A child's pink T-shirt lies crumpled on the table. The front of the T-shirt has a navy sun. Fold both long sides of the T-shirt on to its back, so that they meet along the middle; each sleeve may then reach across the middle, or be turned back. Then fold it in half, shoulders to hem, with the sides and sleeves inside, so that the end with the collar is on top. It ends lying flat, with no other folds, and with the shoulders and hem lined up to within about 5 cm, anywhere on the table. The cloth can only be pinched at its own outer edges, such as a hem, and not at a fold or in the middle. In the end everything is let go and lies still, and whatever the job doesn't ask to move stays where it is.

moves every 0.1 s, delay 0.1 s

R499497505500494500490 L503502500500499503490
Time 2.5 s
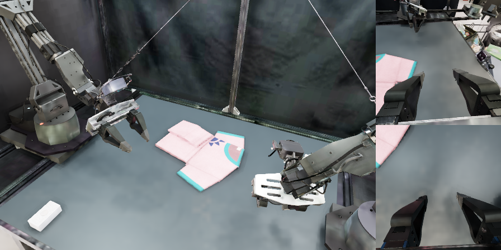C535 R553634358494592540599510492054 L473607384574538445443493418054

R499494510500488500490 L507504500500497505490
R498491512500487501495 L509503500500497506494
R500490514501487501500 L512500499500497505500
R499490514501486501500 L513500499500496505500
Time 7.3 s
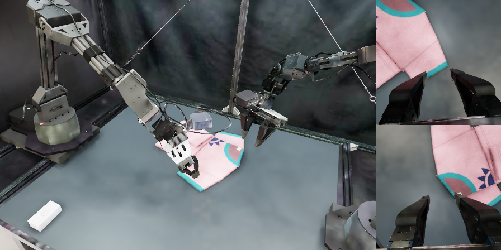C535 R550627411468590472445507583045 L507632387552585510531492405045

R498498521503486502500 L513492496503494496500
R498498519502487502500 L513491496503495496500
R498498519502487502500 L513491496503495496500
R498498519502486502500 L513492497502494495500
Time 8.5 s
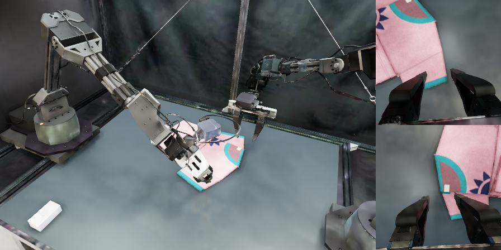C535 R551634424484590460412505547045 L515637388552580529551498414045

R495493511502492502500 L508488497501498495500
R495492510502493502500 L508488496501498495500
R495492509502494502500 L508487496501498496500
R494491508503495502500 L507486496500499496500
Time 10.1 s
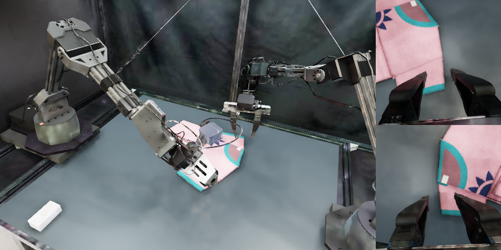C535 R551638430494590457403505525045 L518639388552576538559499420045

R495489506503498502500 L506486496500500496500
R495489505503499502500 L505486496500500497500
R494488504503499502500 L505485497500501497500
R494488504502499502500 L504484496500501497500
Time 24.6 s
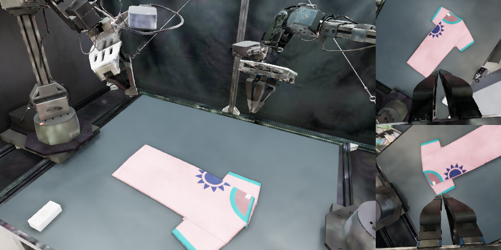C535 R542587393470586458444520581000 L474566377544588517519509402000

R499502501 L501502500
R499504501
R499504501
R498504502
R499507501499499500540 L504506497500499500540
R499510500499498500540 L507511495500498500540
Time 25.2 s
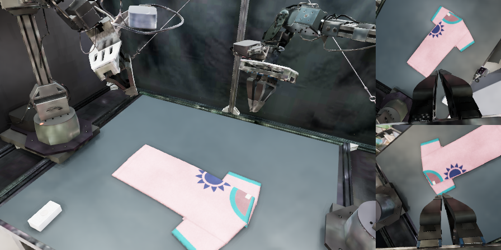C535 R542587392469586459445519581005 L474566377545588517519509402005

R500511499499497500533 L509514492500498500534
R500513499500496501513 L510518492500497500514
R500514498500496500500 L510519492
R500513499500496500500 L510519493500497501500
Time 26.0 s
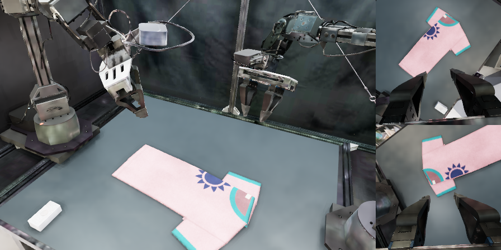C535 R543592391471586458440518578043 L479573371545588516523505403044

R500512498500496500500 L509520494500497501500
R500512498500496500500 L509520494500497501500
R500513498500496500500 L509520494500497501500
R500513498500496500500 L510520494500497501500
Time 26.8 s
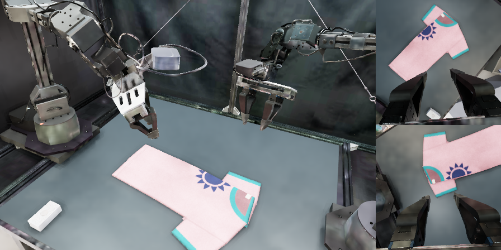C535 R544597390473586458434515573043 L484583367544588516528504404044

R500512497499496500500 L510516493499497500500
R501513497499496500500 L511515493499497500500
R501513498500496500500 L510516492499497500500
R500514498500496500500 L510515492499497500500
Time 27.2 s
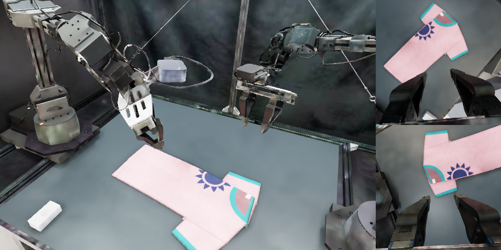C535 R544600389473587457431514571043 L487587364543589517531503405044

R500513497500496500500 L510514492499497500500
R500512497499496500500 L510512494
R500513498499496500500 L509513494499497500500
R501513498499496500500 L510513494499497500500
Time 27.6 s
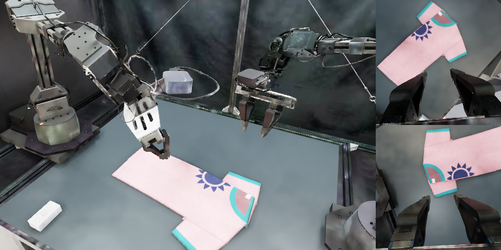C535 R544602388474587458428512569043 L489592362543589517533502406044

R500514498500496500500 L510514493499497500500
R501514497500496499500 L510514493499497500500
R501514496500495499500 L510514493498497499500
R501514497499495500500 L510514493498497499500
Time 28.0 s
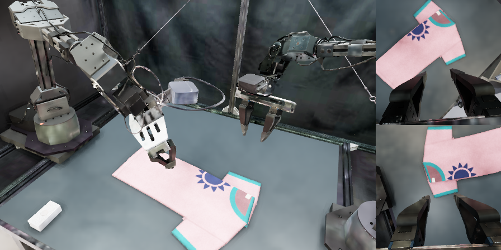C535 R544605388475587458426511566043 L492596359542589517536501407044

R501514497499496500500 L511514493499497500500
R501513497499496499500 L510511494499497500500
R501513498500496499500 L509511495499497500500
R500513498500496500500 L510512494499497500500
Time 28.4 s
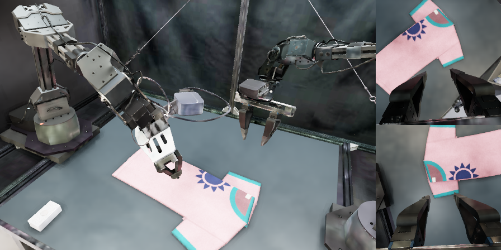C535 R545608387476587458423510563043 L495601356542589517538500408044

R501514497499496500500 L510513493499497499500
R501514497499496500500 L510513493498497499500
R501514496499496499500 L511512493498497499500
R501514496499496499500 L511513493
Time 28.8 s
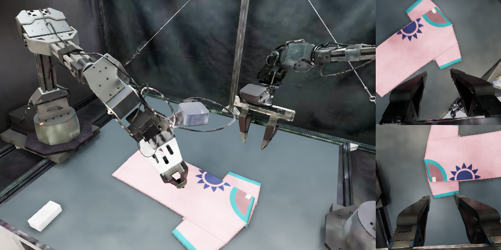C535 R545610386477588458421509561043 L497605354542589517541499409044

R501515496499495499500 L510512493499497500500
R501513497499496500500 L509511495499497500500
R501513497499496500500 L509510494499497500500
R501513497500496499500 L510511494499497499500
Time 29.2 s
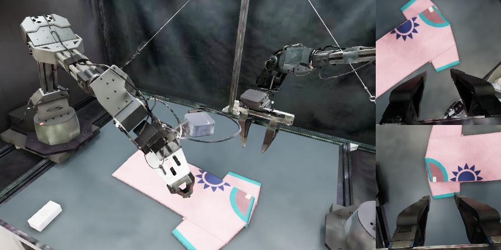C535 R545613385478588457419508558043 L500609351541589517543498410044

R502514497500496499500 L510513494499497499500
R501514496499496500500 L510513494498497500500
R502514496499496500500 L510512494498497500500
R502514496499496500500 L511511494498497499500
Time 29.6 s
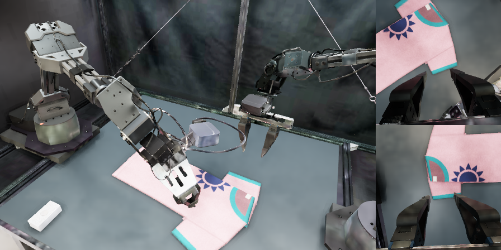C535 R546616385479588458417507555043 L503614349541590517546497411044

R502514496499496499500 L511511493499497499500
R501513497499496499500 L509509493
R501513496499496499500 L508510494499497500500
R501514496499496499500 L509510495498497499500
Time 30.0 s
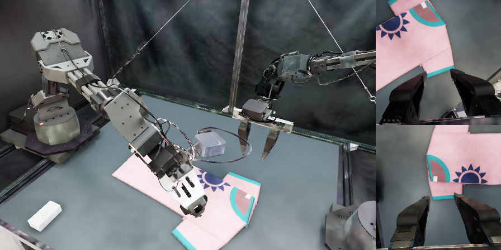C535 R546618384480588458415506552043 L506618346541590517548495412044

R502514496500495499500 L509511494498497499500
R502514496500495500500 L510511494499497499500
R502514496499496500500 L510510493499497499500
R502514496499496499500 L510511493498497500500
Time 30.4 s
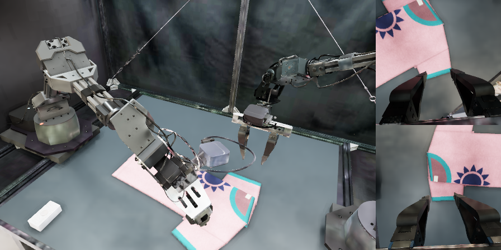C535 R546621383481589458413504548043 L508623343541590517550494414044

R502514495499496499500 L510511494498497500500
R502513496499496499500 L509508495498497500500
R502512496499496500500 L509507496499497499500
R503512496499496499500 L508507496
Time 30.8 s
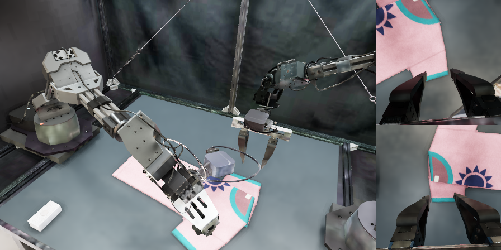C535 R546624383482589458411504546043 L511627341540590517552493415044

R502511496499497499500 L507506496499498499500
R502511496499497499500 L506505496
R502511497499497499500 L506504497499497499500
R502511496499497499500 L506503497
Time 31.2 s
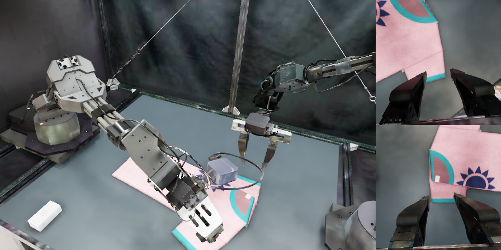C535 R547626382483589458410503544043 L513630339540590517554492416044

R502510496499497499500 L506503498
R502509497499497499500 L505502498
R502509496498497499500 L505501499499498500500
R502509497499497499500 L505500499
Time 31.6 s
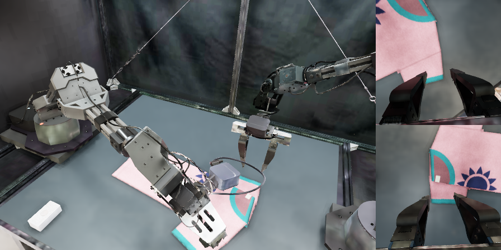C535 R547627382483589459409502542043 L514632338540590518555492417044

R502509497499497499500 L505500500
R502509497 L505500500
R502508497 L504499500
R502508497 L503499499499499499500
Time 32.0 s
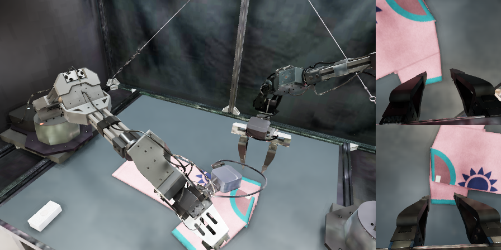C535 R547628382483590459409502541044 L515634337539590518556492418044

R502508496 L504499499
R502508496499498499500 L504500499
R502508497499497499500 L504500499499498499500
R502508497498497499500 L504499499
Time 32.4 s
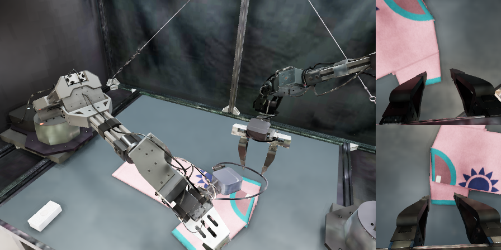C535 R547628381484590459409502540044 L516635337540590517556491418044

R502508497498497499500 L504499499
R501507497 L504499499
R502507497 L504500499
R502507497 L503499500
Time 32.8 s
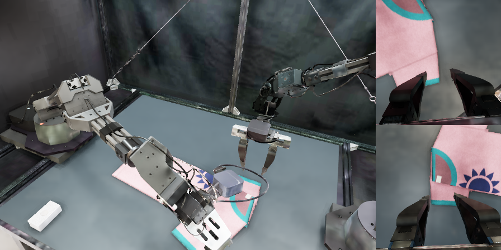C535 R547629381484590458408502539044 L516636336540590517557491418044

R502507497 L502498501
R501506498 L502496501
R501506497 L502496501
R501506498 L502497501
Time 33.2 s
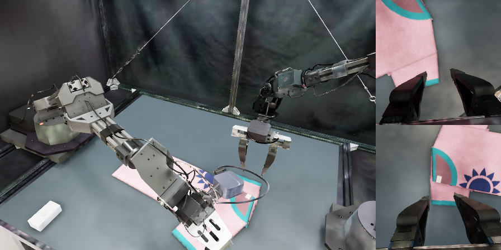C535 R547630381484589458408502539044 L516636336540590518557491418044

R501504498 L502496501
R501503498 L502497501
L501497501
L501498500
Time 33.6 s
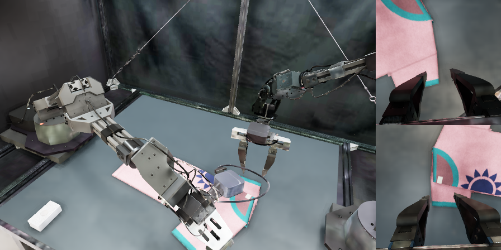C535 R547631381485589457408503538044 L517636336540590518557490419044

hold
L500498499
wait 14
L499505502
L499511502
L500513502
L501510503
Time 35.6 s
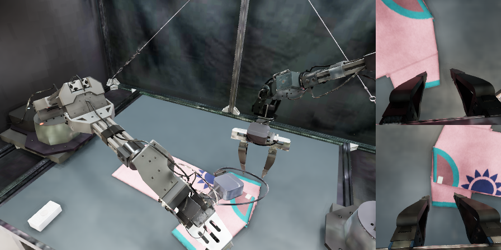C535 R547631380485589457407503538044 L517639336540590517557491419044

L501510504
L501511505
L502511506
L502511506
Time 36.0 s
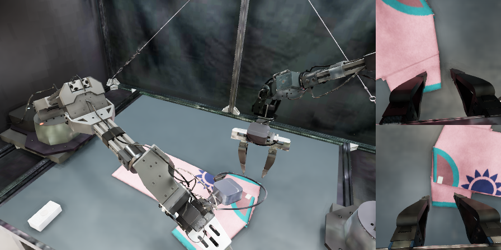C535 R547631380485589457407503538044 L517643336540590517557490418044

L501509504500500501460
L500507504500500501460
L500507504500499501470
L498506504501499501489
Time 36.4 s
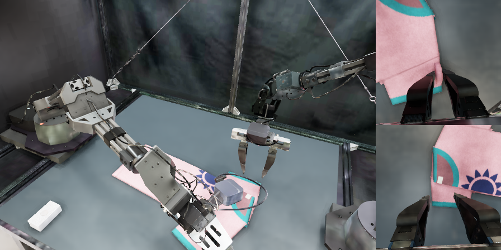C535 R547631380485589457407503538044 L518644337541590516557489418011

L498505503501500501490
L498505503501500501490
L498505504
L498505503
L498504503
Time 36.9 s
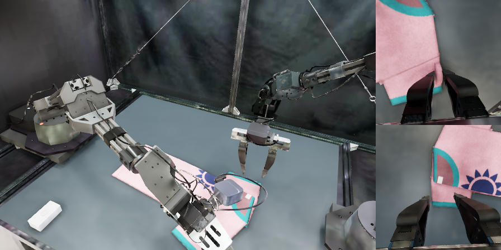C535 R547631380485589457407503538044 L518644337541590516557489418011

L497505503
L500500500500500500490
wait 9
L495483502496500503490
L490466507492501506490
L488450508489501507490
L489440509488500507490
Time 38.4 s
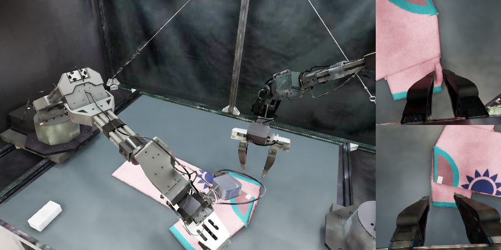C535 R547631380485589457407503538044 L515640338536593512557488419011

L488441509488500507490
L487444510489501507490
L485444508489501507490
L484445507488501508490
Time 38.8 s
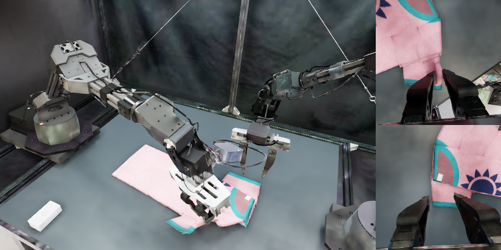C535 R547631380485589457407503538044 L511621341527596499558483421011

L480446502488501508490
L478447498488501508490
L472453487488501508490
L469455478487502507490
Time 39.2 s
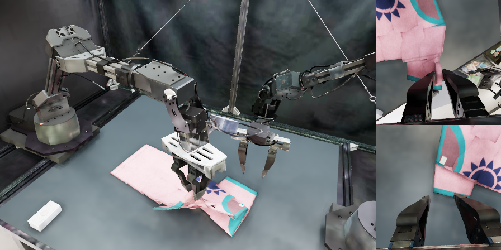C535 R547631380485589457407503538044 L504605343516598487561480423011

L478468481491501504490
L487480487495501501490
L494488492497501499490
L496491494
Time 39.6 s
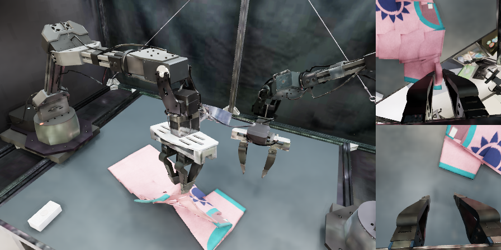C535 R547631380485589457407503538044 L499598339511597480562477425011

L497491495
L497492495
L497495496
L497496497
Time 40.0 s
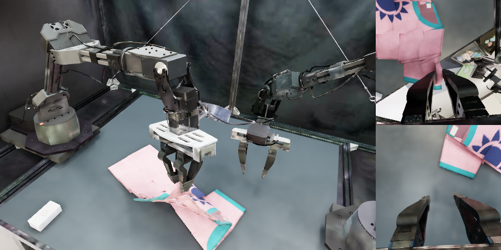C535 R547631380485589457407503538044 L498596338512597478561476425011

L499497498
hold
hold
hold
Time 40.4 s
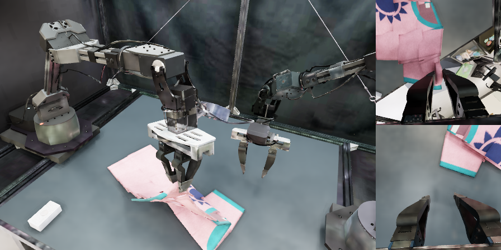C535 R547631380485589457407503538044 L498595338512597478561475425011

hold
R497500495500501500500
R494499489501502500500
R492499486501504500500
R491496485501504500500
R491496485501504501500
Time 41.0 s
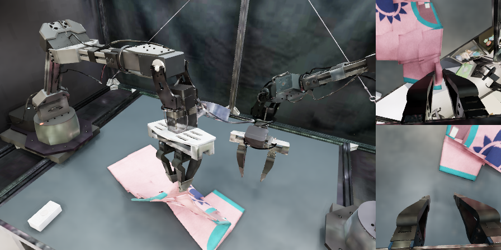C535 R546631377485589457409504540044 L498595338512597478561475425011

R491497485501504501500
R493497489501503501500
R493499489501503500500
R493501488501503500500
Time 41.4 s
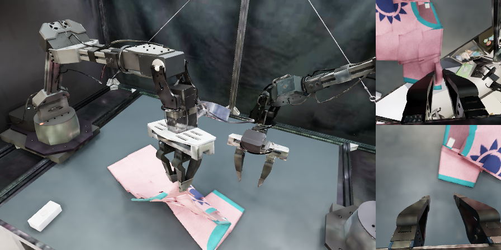C535 R543631372483589458410503544044 L498595338512597478561475425011

R492503486501504501500
R491504486501504501500
R491503487501504501500
R492503488501504500500
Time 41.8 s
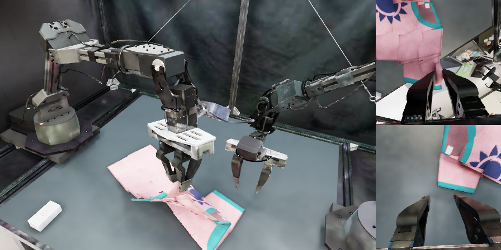C535 R540632368481589459412503548044 L498595338512597478561475425011

R493503488500503500500
R495501492
R496501493500502501500
R496502493500503500500
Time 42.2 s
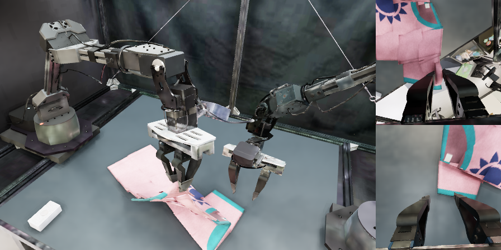C535 R538634364480589459414503551044 L498595338512597478561475425011

R495501492501503501500
R495501491
R496501493501502500500
R496501494
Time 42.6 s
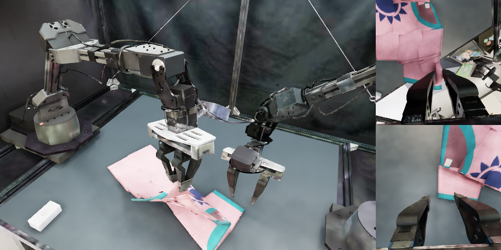C535 R537635362479589460415503553044 L498595338512597478561475425011

R496501494501502500500
R496501495
R496500496500502501500
R497500496
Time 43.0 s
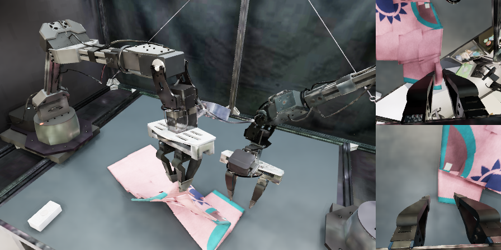C535 R536635360478589461416503554044 L498595338512597478561475425011

R498500496
R498501496501502500500
R498501495
R498500496
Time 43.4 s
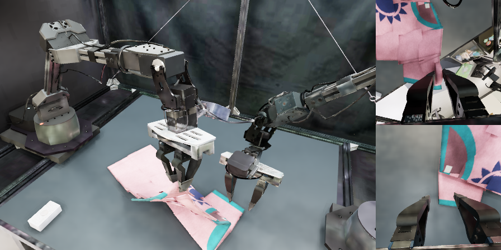C535 R535636359478589461417503556044 L498595338512597478561475425011

R497499496
R497500497
R497500497500501501500
R498500497
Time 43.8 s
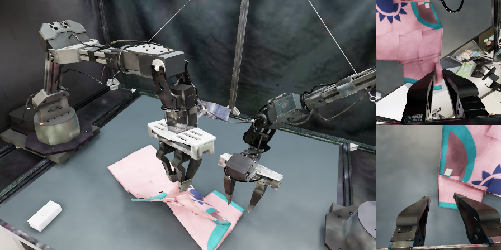C535 R534636357477589461417503556044 L498595338512597478561475425011

R499501496500502500500
R498501495
R498500496
hold
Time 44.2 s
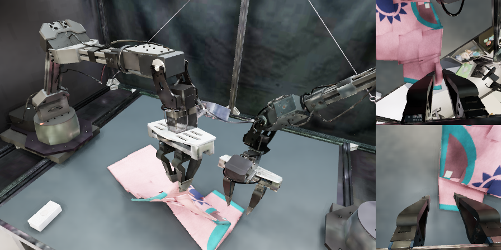C535 R534637356477589461418503557044 L498595338512597478561475425011

hold
hold
hold
hold
hold
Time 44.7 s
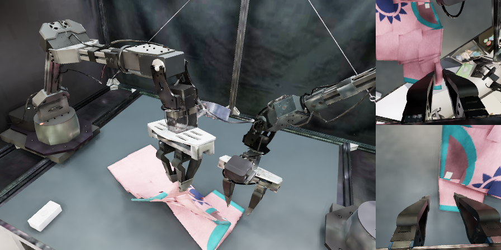C535 R533637356477589461418503557044 L498595338512597478561475425011

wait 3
R501503500
R500507499
R500510498
R500512498
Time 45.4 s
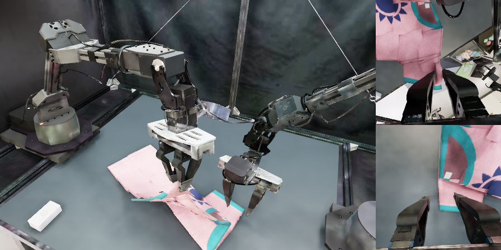C535 R533637356476589462419502558044 L498595338512597478561475425011

R500512497
R501512497
R501512496
R501512496
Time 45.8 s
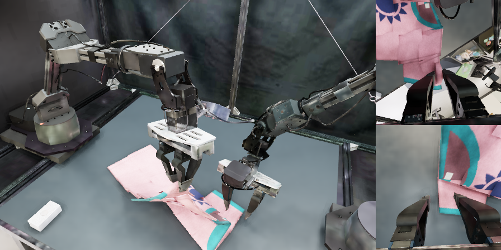C535 R533640355475589462419502558044 L498595338512597478561475425011

R501511497
R501512497
R501512497
R501512496
